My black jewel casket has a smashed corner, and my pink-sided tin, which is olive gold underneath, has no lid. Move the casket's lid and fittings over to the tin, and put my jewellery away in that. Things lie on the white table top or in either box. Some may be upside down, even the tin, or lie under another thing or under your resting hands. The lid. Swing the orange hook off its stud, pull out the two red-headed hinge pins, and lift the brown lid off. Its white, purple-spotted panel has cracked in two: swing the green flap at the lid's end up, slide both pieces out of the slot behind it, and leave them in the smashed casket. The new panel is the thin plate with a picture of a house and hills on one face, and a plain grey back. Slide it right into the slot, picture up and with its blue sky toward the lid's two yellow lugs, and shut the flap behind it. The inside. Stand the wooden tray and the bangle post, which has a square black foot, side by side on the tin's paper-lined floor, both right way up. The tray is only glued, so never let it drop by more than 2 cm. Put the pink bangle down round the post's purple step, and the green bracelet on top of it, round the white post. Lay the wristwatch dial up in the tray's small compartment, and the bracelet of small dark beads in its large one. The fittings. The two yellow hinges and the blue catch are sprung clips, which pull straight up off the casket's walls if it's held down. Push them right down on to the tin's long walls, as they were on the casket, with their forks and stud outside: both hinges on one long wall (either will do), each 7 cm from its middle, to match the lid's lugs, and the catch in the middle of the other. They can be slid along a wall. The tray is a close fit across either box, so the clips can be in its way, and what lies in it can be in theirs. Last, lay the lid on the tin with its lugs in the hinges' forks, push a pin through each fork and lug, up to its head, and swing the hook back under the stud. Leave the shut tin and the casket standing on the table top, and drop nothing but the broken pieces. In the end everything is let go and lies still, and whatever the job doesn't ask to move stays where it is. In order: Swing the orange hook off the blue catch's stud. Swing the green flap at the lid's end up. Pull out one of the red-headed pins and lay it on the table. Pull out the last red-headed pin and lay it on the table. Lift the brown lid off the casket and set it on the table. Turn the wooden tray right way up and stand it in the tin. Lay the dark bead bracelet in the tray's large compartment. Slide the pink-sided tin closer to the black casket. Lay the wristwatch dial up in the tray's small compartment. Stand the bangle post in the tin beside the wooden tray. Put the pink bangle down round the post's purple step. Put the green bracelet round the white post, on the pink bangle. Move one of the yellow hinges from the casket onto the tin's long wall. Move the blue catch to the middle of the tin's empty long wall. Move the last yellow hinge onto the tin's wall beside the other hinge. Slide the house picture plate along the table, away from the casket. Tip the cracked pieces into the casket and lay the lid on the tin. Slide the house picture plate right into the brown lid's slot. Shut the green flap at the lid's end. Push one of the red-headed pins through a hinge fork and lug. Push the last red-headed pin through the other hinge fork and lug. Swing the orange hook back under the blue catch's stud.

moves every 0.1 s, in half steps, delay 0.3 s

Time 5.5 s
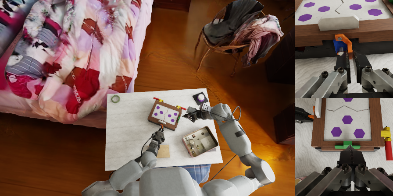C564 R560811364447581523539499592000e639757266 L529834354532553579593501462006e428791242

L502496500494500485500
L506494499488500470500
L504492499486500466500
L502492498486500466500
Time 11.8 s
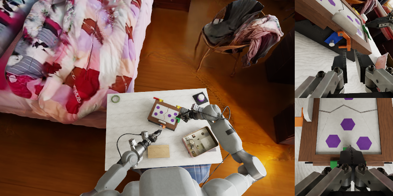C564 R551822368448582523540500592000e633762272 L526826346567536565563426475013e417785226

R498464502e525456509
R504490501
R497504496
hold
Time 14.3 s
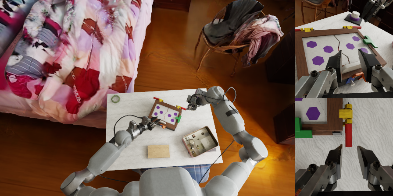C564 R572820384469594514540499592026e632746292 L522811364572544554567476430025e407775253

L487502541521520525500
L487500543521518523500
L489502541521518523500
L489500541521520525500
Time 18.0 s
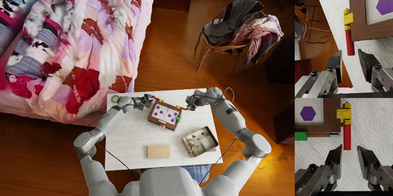C564 R571824385470594516540498592026e633739294 L514826409556567550473571435025e422752300

R496514498e497490508 L503510504
R500512500 L506510503
R498512502 L505510505
R494512501 L507510505
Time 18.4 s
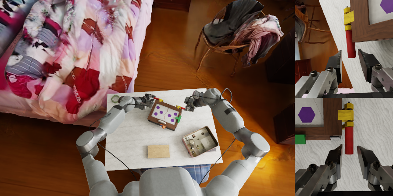C564 R570827385469594515540498592026e632739295 L515828411556567550473571435025e424752301

R494508499 L504508502
R498506498 L500504500
R498504498
R498504498
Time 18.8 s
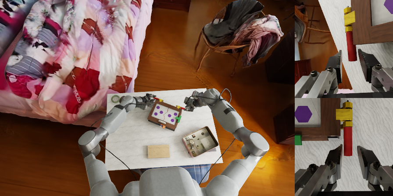C564 R570829386470594516540498592026e632739295 L517829412556567550473571435025e426753302

R498502498
R498502498
R497504496
R497504496
R498502498
R498502498
R498502498
R498502498
R498502498
R498502498498498500474 L500500500500500498475
R498502498498498500474 L500500500500500498475
R500500500500500500484 L498502500500500500485
R500500500502500500488 L498500500500500500488
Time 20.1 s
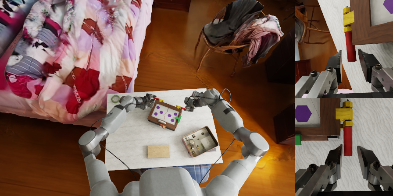C564 R570829385470594515540498592021e631739295 L517830411556567549473571435020e427753302

R500500500502500500488 L498500502500500500488
R500500500500500500488 L498500502500500500488
hold
hold
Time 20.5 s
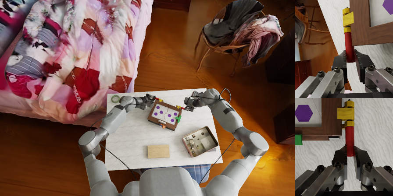C564 R569829385470594515539498592012e631739295 L517830411556566549473571435012e427753302

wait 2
R515500494 L485500506
R530498488 L470500512
R536500486 L464500516
R528500487 L466500514
R522500489 L474500511
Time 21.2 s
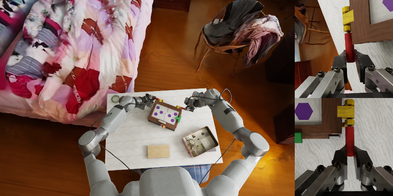C564 R571829384470594515539498592012e632739295 L515830412557566549473571435012e426753302

R513500494 L485500506
R509500495 L487500506
R509500495 L487500504
R513500494 L487500506
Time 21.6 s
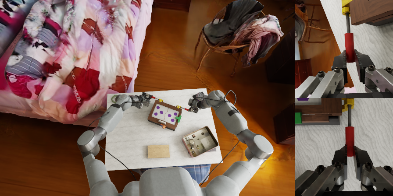C564 R577829382470594515539498592012e635738292 L510830414556566549473571435012e425752302

R511500491e509484495 L489498505
R509500491e508484497 L489496505
R513498496 L489496507
R506498499 L493496505
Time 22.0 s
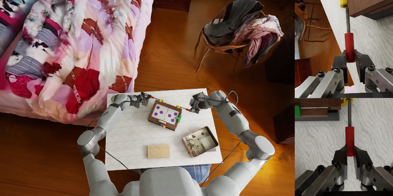C564 R579829381470594515540498592012e636737291 L507831415556567549473571435012e425752302

L498496504
L502496502
L502496500
L502496500
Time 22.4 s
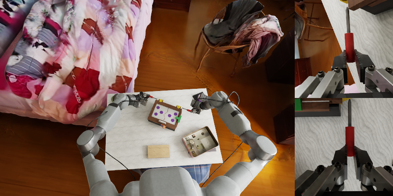C564 R580829381470594515539498592012e637735290 L505831416556567549473571435012e425751302

L504496501
L502496500
L502496500
L502496500
L502496500
L502496500
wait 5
R525510491498494498490 L495472495498496502490
R550522484499486496490 L491442489494494501490
R569528483497486494490 L493420489494496499490
R548520488497492496490 L499444492
R525520495 L497448492496498501490
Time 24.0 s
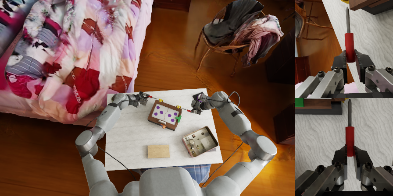C564 R583830379469594513535498593012e637735290 L504828415554568549474569433012e423750302

R515524496498496500490 L494442485492496503490
R513532494 L493420491494494501490
R511526493 L497444494
R507522495 L495448489496496499490
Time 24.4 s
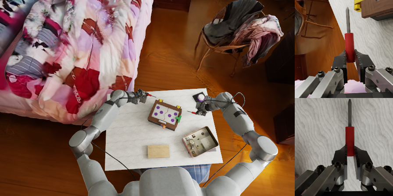C564 R591834378471595511530498595013e638734289 L502816412552571547475566429012e417745301

R502524498 L488444482490494501490
R501528496 L488424486490494503490
R501522496 L493444493494496501490
R501510496 L488464486486490502490
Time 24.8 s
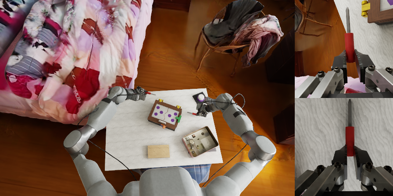C564 R592838377470595510529499596013e637736290 L500804410550574545478561424012e414740300

R500504498 L474480470473482505490
L472480468471480504490
L468490466471478506490
L466498463471478506490
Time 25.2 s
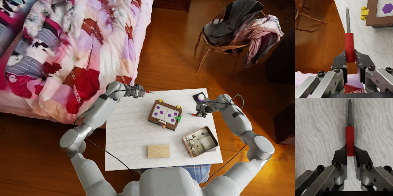C564 R592841377471595510529499596013e636737290 L497795406546580540482552416012e412735301

L467498461471480506490
L466518465469480506490
L470534470469478504490
L477556477477484503490
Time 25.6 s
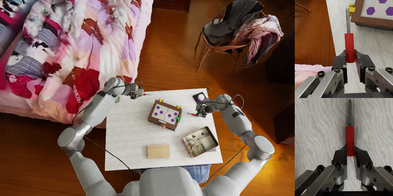C564 R592841377471595510529499596013e636737290 L491793398537589527495531405012e411731302

L482570484487492504490
L484580482490494503490
L491556489492494501490
L491556489492494501490e504506501
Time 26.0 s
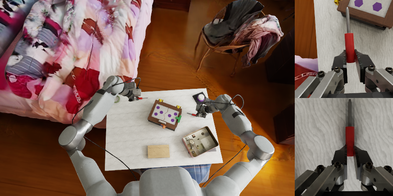C564 R592841377471595510529499596013e636737290 L485800392532593515506514401012e413730303

L491564489494496501490e506508503
L482578486491496505490
L489556489494496503490
L493556489494496501490
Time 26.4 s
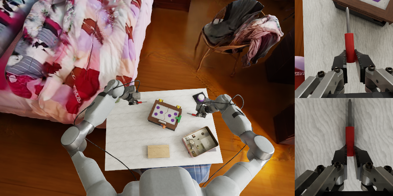C564 R592841377471595510529499596013e636737290 L484812390531594512510509401012e414733303

L491564489494496501490
L488572486492496501490
L491556489494496501490
L493544493
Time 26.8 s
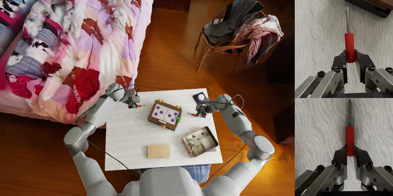C564 R592841377471595510529499596013e636737290 L481823388530595508513505401012e415737303

L497538496498498502490
L497536496
L498530498
L496520498
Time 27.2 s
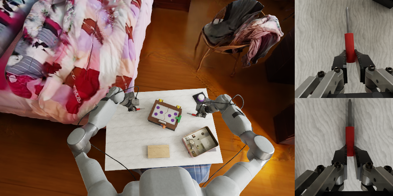C564 R592841377471595510529499596013e636737290 L480833386529596506515501401012e417741303

L498516498
L500516500
L500518498
L498518498
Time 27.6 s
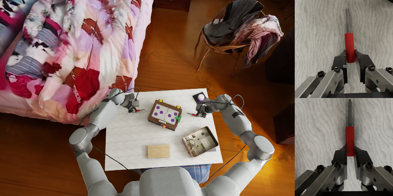C564 R592841377471595510529499596013e636737290 L480838386529596505515501401012e418743303

L498518498
L498518500
L498514500
L498508500
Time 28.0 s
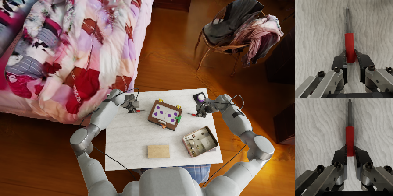C564 R592841377471595510529499596013e636737290 L480840386529596505515501401012e419744303

L498504498
L500504498
L498504498
L498506500
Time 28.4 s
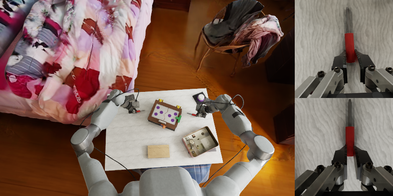C564 R592841377471595510529499596013e636737290 L480842386529596505515501401013e420744303

L498506500
L498506500
L498504498
L498504498
L498504498
L498504500
L498504500
L498504500
R500500500500498500514 L498504500498500500514
R500500500500498500514 L498504498498500500514
R500500500500500500512 L500504498500500502512
R499502496
R499502496
R499502496
R499502496
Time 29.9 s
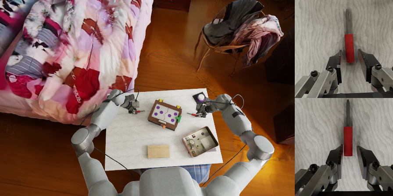C564 R592841378471595510529499596025e636737290 L480842385529596505515500401024e420744303

R499474496 L498476500
R499446496 L498448500
R501424506 L499428504
R500420512 L503424504
R499448510 L504454502
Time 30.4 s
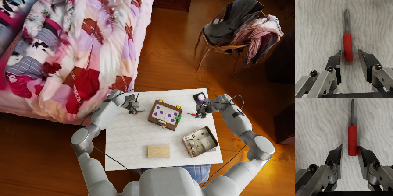C564 R592839376471595508529501596025e637736290 L479839385528596504515500401025e419743303

R499476510 L504482502
R501492504
R503492504
R503492504
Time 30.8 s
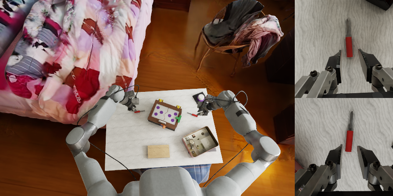C564 R592829376471595509529500596026e639732288 L480829386528596505515501401025e416738303

R501492504
R499494504
hold
hold
hold
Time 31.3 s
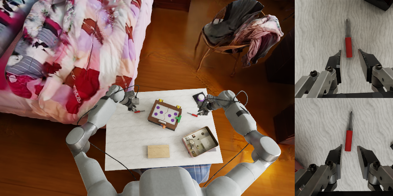C564 R592828377471595509529500596026e639732288 L480829386528596505515501401025e416738303

L526492485500508500494
L550486472500518500494
L563484468502522502500
L562484470502522502500
L563484466502522502500
L560484469502520502500
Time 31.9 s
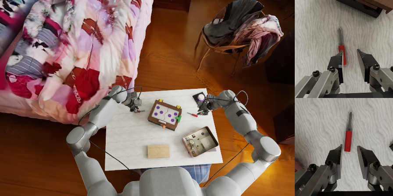C564 R592828377471595509529499596026e639732288 L486827382528596502508500400021e417738304

L561484467500522502500e522476521
L563482468502522502500e523472523
L556484471503522504500
L558484469502522502500
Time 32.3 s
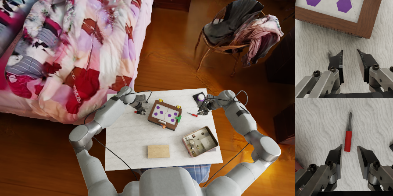C564 R592828377471595509529499596026e639732288 L498824375527596499494500400020e420736306

L558484469500522502500
L556486473502520502500
L534490484502512502500
L526492485502510502500e517476512
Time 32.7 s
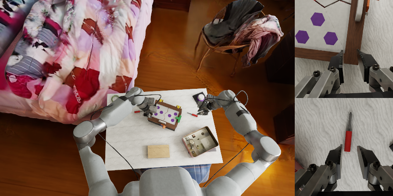C564 R592828377471595509529499596026e639732288 L510821368525597495479501402020e425733310

L526492487502510502500e516472514
L528492487502510502500
L521494491500508500500
L517496492500508500500
